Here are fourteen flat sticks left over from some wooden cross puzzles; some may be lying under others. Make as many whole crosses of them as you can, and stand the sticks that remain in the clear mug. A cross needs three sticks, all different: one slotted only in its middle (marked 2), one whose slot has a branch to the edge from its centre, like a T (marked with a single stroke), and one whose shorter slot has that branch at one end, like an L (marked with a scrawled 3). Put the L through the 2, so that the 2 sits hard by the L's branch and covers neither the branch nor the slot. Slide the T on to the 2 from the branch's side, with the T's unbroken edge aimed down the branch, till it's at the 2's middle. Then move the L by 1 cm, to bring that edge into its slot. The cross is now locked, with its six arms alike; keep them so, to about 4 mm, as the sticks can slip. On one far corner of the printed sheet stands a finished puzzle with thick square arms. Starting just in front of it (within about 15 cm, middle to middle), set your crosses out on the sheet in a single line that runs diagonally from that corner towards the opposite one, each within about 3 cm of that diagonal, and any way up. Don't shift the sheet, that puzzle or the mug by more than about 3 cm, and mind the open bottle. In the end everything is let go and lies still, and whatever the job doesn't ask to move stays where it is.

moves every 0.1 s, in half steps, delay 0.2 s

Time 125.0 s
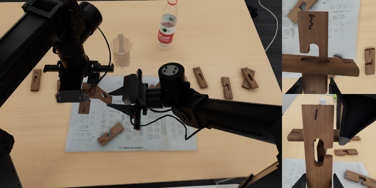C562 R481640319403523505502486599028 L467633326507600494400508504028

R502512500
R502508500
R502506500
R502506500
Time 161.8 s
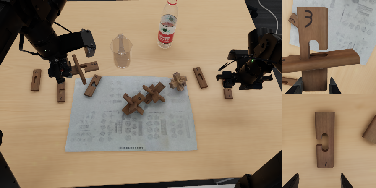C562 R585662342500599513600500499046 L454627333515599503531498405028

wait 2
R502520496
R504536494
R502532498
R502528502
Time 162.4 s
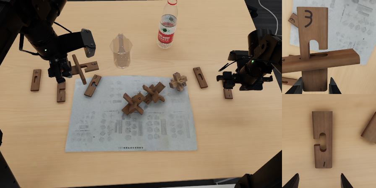C562 R586664342500599513600500498046 L454627333515599503531498405028

R502526502502496500500
R502528498
R500522500
R500514502
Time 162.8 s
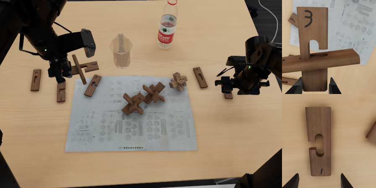C562 R587670341500599512600500498046 L454627333515599503531498405028

R500514502
R500516500
R498518500
R498518502
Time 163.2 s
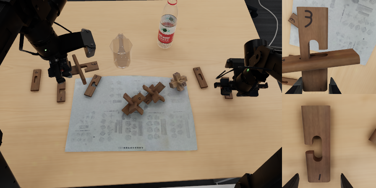C562 R587672341501599513600500498046 L454627333515599503531498405028

R498512502
R500506502
hold
hold
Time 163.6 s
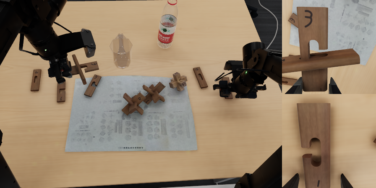C562 R587675341501599513600500498046 L454627333515599503531498405028

hold
R498502502500498500460
R498504500500498500460
R498502500500500500468
R500502500500500500472
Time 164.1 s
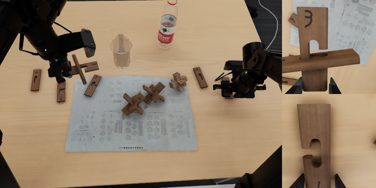C562 R587675341501599513600500498030 L454627333515599503531498405028

R500502500500500500472
R500502500500500500472
R500492500
R500482500
R494466506502498498490
R489450513506496496490
R470442532517490489490
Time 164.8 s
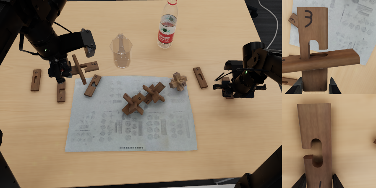C562 R587673341501599512600500499028 L454627333515599503531498405028

R455446545525486484490
R425452563536480478490
R411454576546478477490
R395450573551480482490
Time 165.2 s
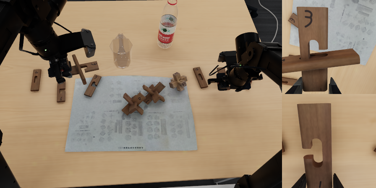C562 R580666347506597523599492508028 L454627333515599503531498405028

R391446565553484486490
R386438552555486492490
R383432542554488498490
R382426526552490504490
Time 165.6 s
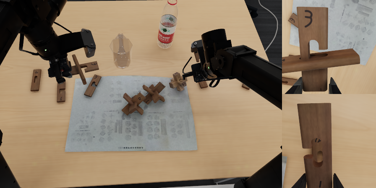C562 R559659358510585551596478519028 L454627333515599503531498405028

R383422516552492508490
R382428500549492511490
R382432490547494513490
R382442474541494517490
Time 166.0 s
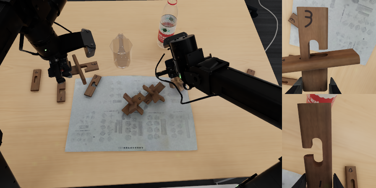C562 R533648361501564577594472522028 L454627333515599503531498405028

R382448466539494519490
R385460450535494522490
R388466438532496524490
R397464427530496526490
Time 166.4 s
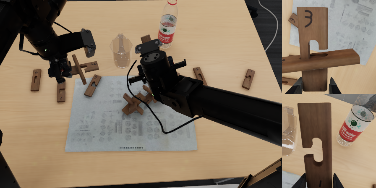C562 R509641353489545589594476523028 L454627333515599503531498405028

R403464419528496530490
R416464408524496532490
R421464400522496536490
R434468407516498535490
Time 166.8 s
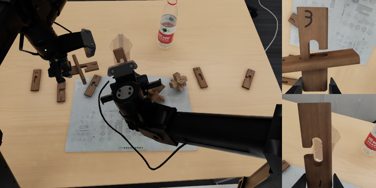C562 R490637337478528594595485527028 L454627333515599503531498405028

R446472416512498535490
R464478447508500527490
R474482470506500523490
R486486499503502514490
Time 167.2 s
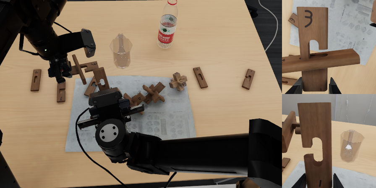C562 R478634321470516594595499531028 L454627333515599503531498405028

R489486511503502510490
R493488512502502506490
R496488506502502506490
R496488502
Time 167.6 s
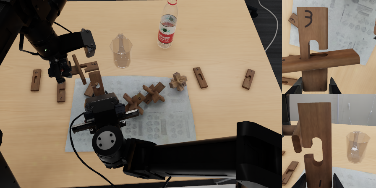C562 R476634321470514594595503530028 L454627333515599503531498405028

R498490502
R498488502
R498488500
R500490500
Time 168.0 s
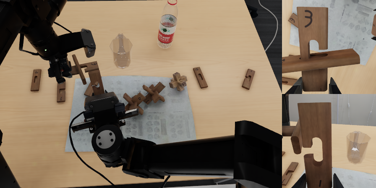C562 R476633321470513594595503530028 L454627333515599503531498405028

R500494500
R500496500
hold
hold
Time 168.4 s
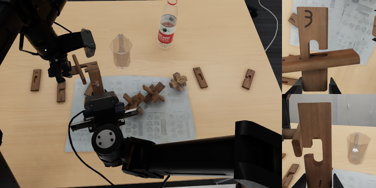C562 R476633321470513595595505529028 L454627333515599503531498405028

hold
R480500497496494500490
R462502495492490501490
R454510493490486499490
R470518494492490497490
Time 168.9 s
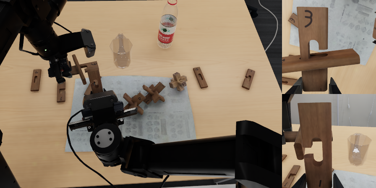C562 R473631321468513594595507531028 L454627333515599503531498405028

R482514499494494496490
R486508505
R487506509
R493510516
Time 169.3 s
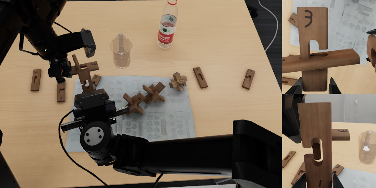C562 R469632321465516592594507535028 L454627333515599503531498405028

R497514512
R497520508
R496520502
R498518502
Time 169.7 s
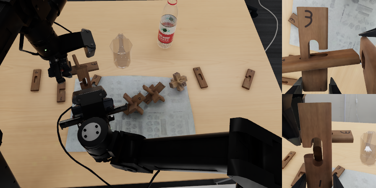C562 R467633323465517592594507535028 L454627333515599503531498405028

R498520502
R498516502
R500512502
R500508502
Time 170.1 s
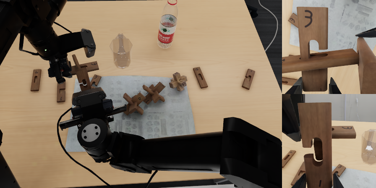C562 R467635323465517592594507535028 L454627333515599503531498405028

R500508502
R502508502
R502508502
R500506500
hold
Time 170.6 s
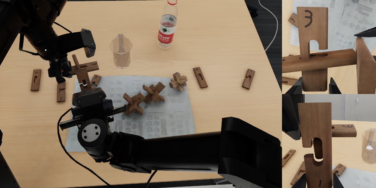C562 R467636323464517592593507535028 L454627333515599503531498405028

hold
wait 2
R494502500504504500490
R488502497506506498490
R492500497504506498490
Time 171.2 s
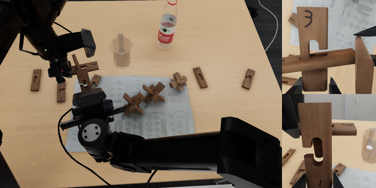C562 R467636323464517592593507535028 L454627333514599503531498405028

R494500500510502501490
R496500504516502503490
R497500508520502505490
R497500508522500504490
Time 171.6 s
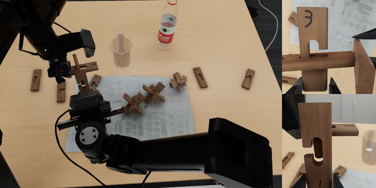C562 R465637324467511594594507532028 L454627333514599503531498405028

R497498508522500504490
R497498508522500504490
R497498512514500503490
R495496514506500500490
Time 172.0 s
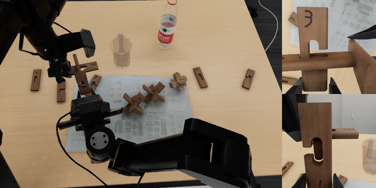C562 R465637325468499595594506532028 L454627333514599503531498405028

R495496514
R495498508
R496500504
R496500502
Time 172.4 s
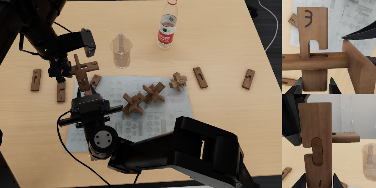C562 R464636327469494595595506532028 L454627333515599503531498405028

R496500500
hold
hold
hold
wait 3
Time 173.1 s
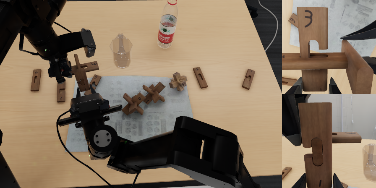C562 R464637327468495595595506532028 L454627333515599503531498405028

R498498506
R497498512502500498490
R497500516
R499502512
R497500510
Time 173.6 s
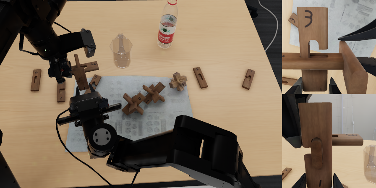C562 R463636329468494595594505532028 L454627333515599503531498405028

R497498512
R497498516
R497500512
R497502508
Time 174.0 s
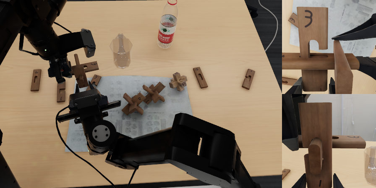C562 R463636331468494595595504532028 L454627333515599503531498405028

R497500508
R493500510
R491500511
R493500514502500502490
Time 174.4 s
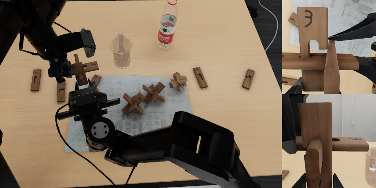C562 R462636332468494595595504532028 L454627333515599503531498405028

R495502516
R495500516504500502490
R497500516
R497500514504500500490
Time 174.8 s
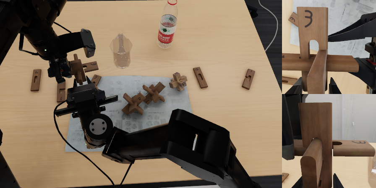C562 R460636335468493594595504532028 L454627333514599503531499405028

R499500508
hold
hold
hold
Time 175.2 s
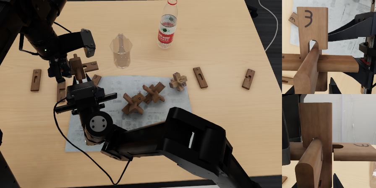C562 R460636337468491594595504532028 L454627333514599503531499405028

R500500502500502502490 L494500498
R498500500498504504490 L490500497
R500500500498504504490 L488500495
L486500495
L482500495
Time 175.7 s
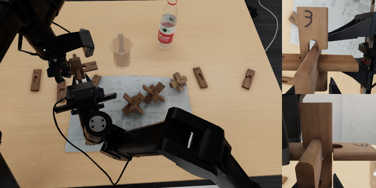C562 R460637337469491594595504532028 L453627333515599503532498405028

L484500495
L490500495
L494500498
L496500498
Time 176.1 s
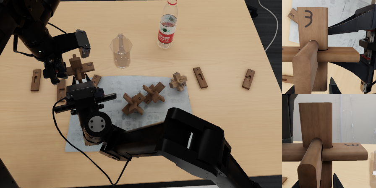C562 R460637337469491595595505531028 L451627333515599503532498405028

L496500498
L496500500
L496500500
L496500500
L496500500
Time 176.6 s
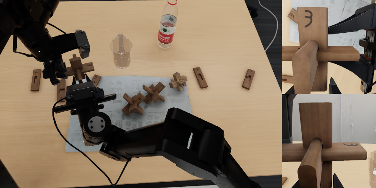C562 R460637337470491595595506531028 L451627332515599503531498405028

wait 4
R500500500500500500518
R500500500500500500519
R503500490500500500516
R503502480 L504498502
R516502465 L504498502
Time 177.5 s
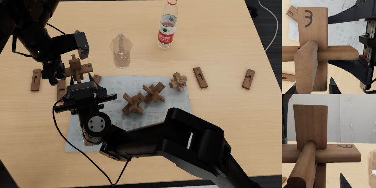C562 R460637337470492595595506530044 L450627332514599502531498405028

R529498454 L504498502
R559490462 L504500502
R580486473
R604478505502502498500
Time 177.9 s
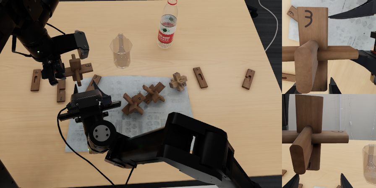C562 R466639330470493595595505531045 L450627332514599503531498405028

R614472526502500494500
R617470544499500486500
R613474550493500479500
R604492555486498471500 L506512496501504508490
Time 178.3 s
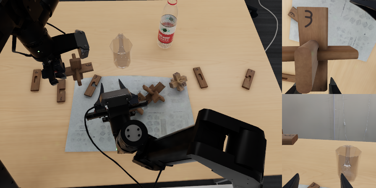C562 R489635334473494596596501527045 L450627332514599503531498405028

R602510559480498467500 L515522493501506516490
R602536561470498464500 L529544484507512537490
R602550559464498465500 L538562477512516553490
R609562546456500469500 L550570467527524566490
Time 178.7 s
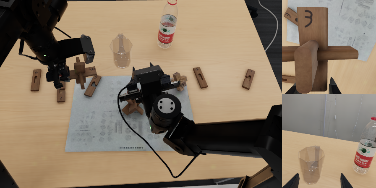C562 R508633345476506597596489525045 L453630331508600503527500404028

R614562532452500475500 L553570464543528573490
R618558510449502482500 L553552462559530568490
R619558494447504488500 L551538463570532557490
R615566486438506496500 L540528475565528539490
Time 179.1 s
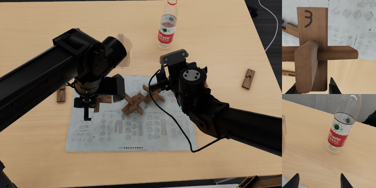C562 R531642354482535592594479526045 L464644321471594520502522402028

R609572486434508501500 L531528482558522526490
R591572484433508507500 L516530495539512515490
R575570485435510510500 L506532502526506508490
R549554485449506510500 L499526510516500503490
